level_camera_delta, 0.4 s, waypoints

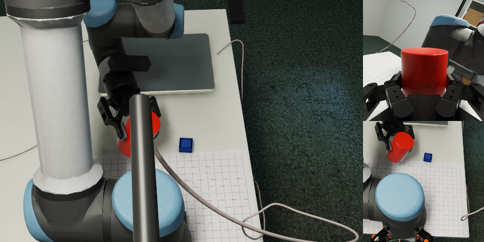R -92 805 548, 35 10 -93, -84 -41 -35, 64. Camera 918, 0 81 59, 100 0 0

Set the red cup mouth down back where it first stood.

R457545487519477455460
